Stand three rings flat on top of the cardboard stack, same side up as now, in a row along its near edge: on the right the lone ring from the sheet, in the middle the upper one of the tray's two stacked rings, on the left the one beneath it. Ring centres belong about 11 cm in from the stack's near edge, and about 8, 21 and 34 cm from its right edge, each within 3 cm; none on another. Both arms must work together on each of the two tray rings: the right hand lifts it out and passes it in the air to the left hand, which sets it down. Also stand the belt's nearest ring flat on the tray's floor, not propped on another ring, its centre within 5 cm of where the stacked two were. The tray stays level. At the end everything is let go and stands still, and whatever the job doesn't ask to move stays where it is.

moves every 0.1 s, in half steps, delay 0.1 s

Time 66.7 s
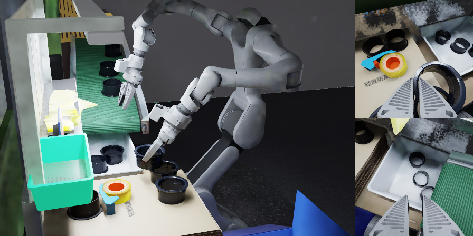C520 R431654714468594486442493581034e483553800 L466675612442581508513500599012e594579602

R484488545 L518500456e518500504
R485490546503504503500 L520502458498496499490e518502504
R482492561503506503500e518486532 L538524459502496494490
R478490571504506501500e520486537 L536512443
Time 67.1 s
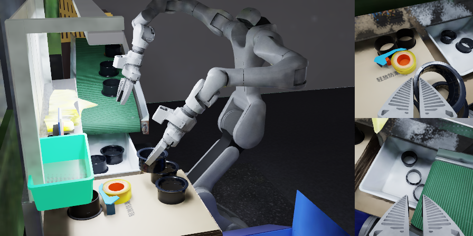C520 R428652725466593488446491584034e485552807 L470674602442581506511500599012e598577603

R483484541 L518498457
R484488545501504503500 L520500458500496500490
R479490563503506503500 L527504450
R480488572504508501500 L543524446501496496490
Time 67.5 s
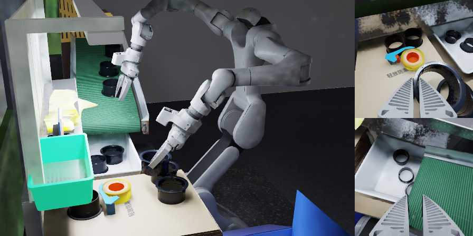C520 R425651736465593491449489585034e489551813 L474671592441581505509501600012e601575604

R485490546 L533526467
R483490547501506503500 L534528470502498494490
R479490563503506503500e520492527 L530508453
R480490572504506501500e522490527 L531506443500496500490
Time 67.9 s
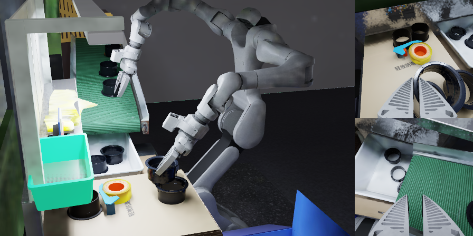C520 R422650747464593495453487587034e492552819 L480673582442582504508500600012e604576605

R482484543 L526514465
R482488544501506503500 L529520468
R480490561503508503500 L526504452501498498490e506518500
R478488573503508503500 L528502442e506522500
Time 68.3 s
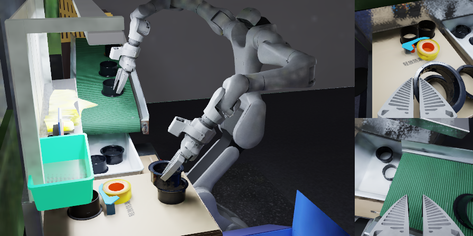C520 R419648758464593497457486589034e495551823 L485674573443582503506501600012e605576605

R484490550 L520508469
R485494548502504501500 L517502466502496501490
R483496564504506501500 L522498451
R481494574504508501500 L529500438498496499490e503524499
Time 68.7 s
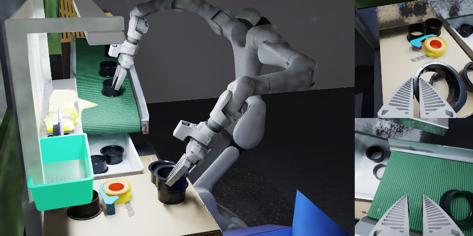C520 R416647770463593501460483590034e498553828 L490674564443582503504500600012e606579605

R487494546 L513494458e504534499
R488498545501504503500 L511504474
R487500553502506501500 L514502467
R490500552502506501500e512502513 L513496460499498502490
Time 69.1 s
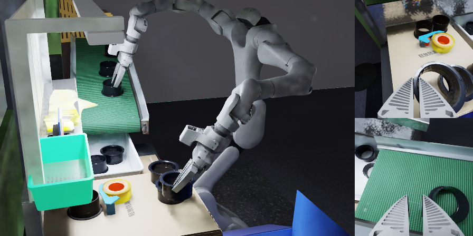C520 R413646781462592504464481591034e501555831 L495675555444583501503500600012e606583605

R491500543 L508490467e498526499
R491494524501502503500 L503494480e500532500
R494498521 L499510496
R494500523502504501500 L500512494502498501490
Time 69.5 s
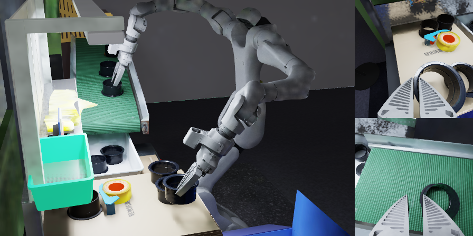C520 R412647788461592505466480592034e503556833 L497674549444583500502501600012e606586605

R496500524 L501508492
R495500519 L498506493e499524502
R496500518 L498504493e499528502
R497500514 L495506502
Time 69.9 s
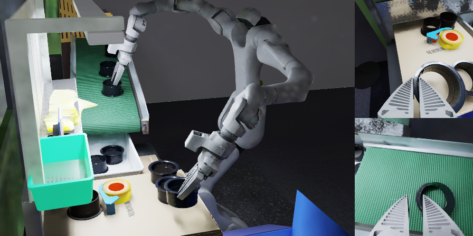C520 R411647791461592506467480592034e503556834 L498676546444583499501502600012e605588605

R497500514e504490501 L498504499
R497500514502502501500e504488501 L499504496
R490490511 L498504495
R495496507 L497502497
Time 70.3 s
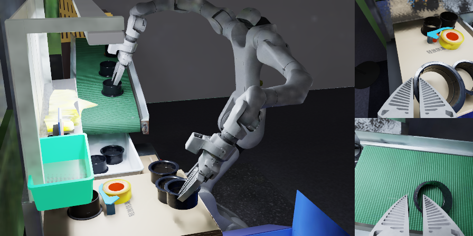C520 R411647793462592507468479592034e504556834 L499677546444583500501501600012e605590605

R498498506 L496498499e501514503
R496500505 L497498501e501514503
R498500506 L494502506
R499500504 L496502505
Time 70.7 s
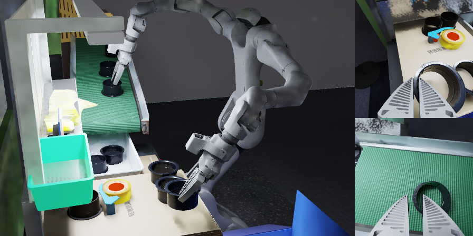C520 R411647794461592507468479593034e504556834 L499677545444583500501501600012e604592605

L497500503
L497498503
L497498501
hold
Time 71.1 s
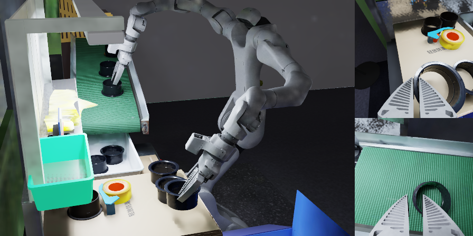C520 R411647794461592507468479593034e504556834 L499677545444583500501501600012e604592605

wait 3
R496520505 L499530502505498498490
R495542509 L501558504510500497490
R495550507 L494554498
R498548506 L491546495
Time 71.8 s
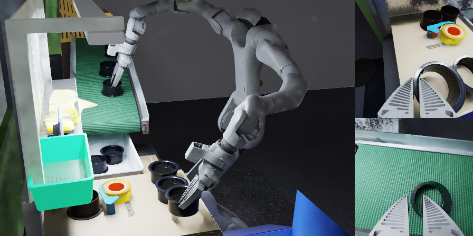C520 R409651796461592508468478592034e504557834 L499686547445584504501496600012e601595605

R499536502 L497534497
R499526502 L499522497
R500514500498502499466 L499508496498500499525
R501506498498502499466 L501502496498500499525
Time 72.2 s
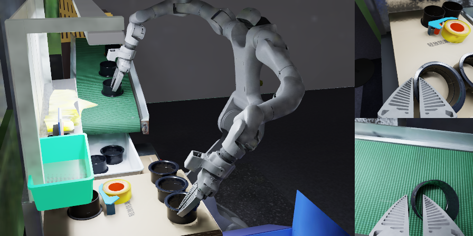C520 R409657797461592508468479592024e504560834 L498692547445583504501496600014e599598605

R503504499498502499486 L502498494498500499519
R503504499 L501500496
R503504499 L501500496
R503504499 L501500496
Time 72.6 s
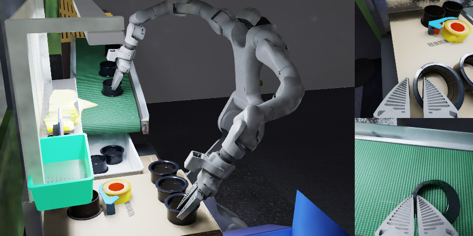C520 R409657797461592508469479593005e504560835 L498692547445583504501496600035e599598605

R503504499
R504488495 L501478498
R505474491 L499456497
R502458488 L502438501
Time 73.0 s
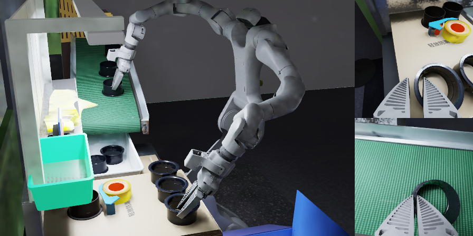C520 R410656796462592508469479593005e504559834 L498689546445583503501497600035e599596605

R500448487 L499426502
R498444487 L501428503
R498446487 L499430502
R499466491 L499458502
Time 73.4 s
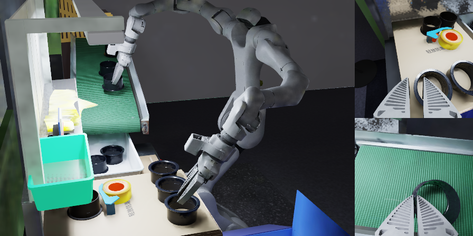C520 R410647795462592508469479593004e504556834 L499676546445584503501497600035e601591604

R498484495 L497484501
R499494496 L499496504
R500496494 L499498504
R500496494 L499500504
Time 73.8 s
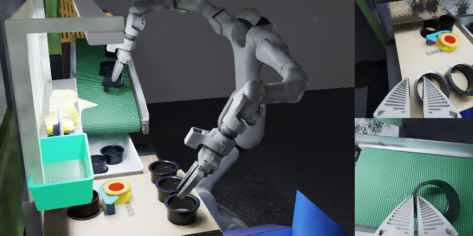C520 R410645794461592508469479593004e504554833 L499672546445583503501498600035e602589604

R499496496 L499500504
R499496496
hold
hold
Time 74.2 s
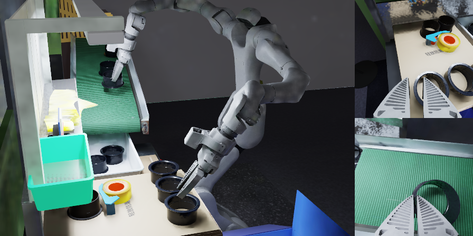C520 R410644794461592508469479593004e503554833 L498672546445583503501497600035e602589604

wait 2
R494496494e494496494
R476490472503498503496e478486477
R456488439506494506496e458480453
R444494397506492506496e438482424
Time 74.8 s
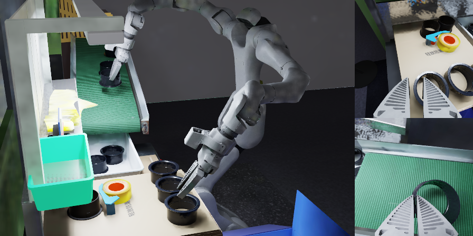C520 R406641789459591507468478592004e500553829 L498672546445583503501497600035e602589604

R450514345505488504496e424490398
R471544294502482501496e418510374
R505574248495478496496e424532359
R548602222491478490496e433556350
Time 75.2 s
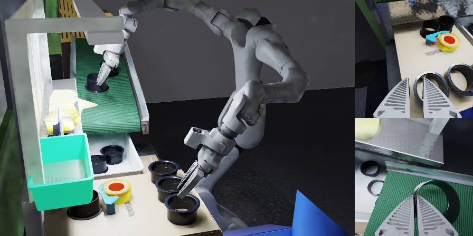C520 R397642751454589502460478589004e487552808 L498672546445583503501497600035e602589604

R595618217487478484496e450574350
R631624235484480479496e469584363
R643610277485484477496e487582384
R629588332487490478496e498570412
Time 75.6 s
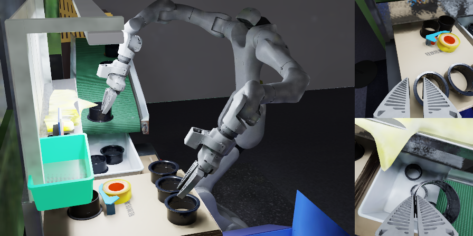C520 R416660695464592485446493584004e478564781 L498672546445583503501497600035e602589604

R586558404492494486496e502546448
R536530466498498495496e501522479
R508514495
R502508501
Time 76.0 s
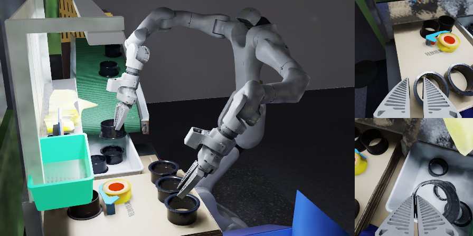C520 R430668677472594479443502582004e478572771 L498672546445583503501497600035e602589604

R502506501
R502504501
R502504501
R502504501
hold
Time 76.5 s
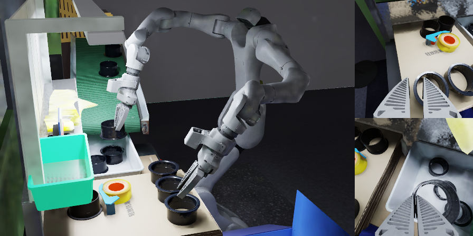C520 R430669677472594479443502582004e478572771 L498672546445583503501497600035e602589604

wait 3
R500528500
R500554500
R499572502
R499576502
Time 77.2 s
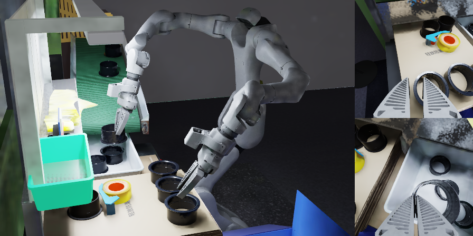C520 R430676677473594479443502582004e478575770 L498672546445583503501497600035e602589604

R499568502
R501568503
R499572502
R501574503
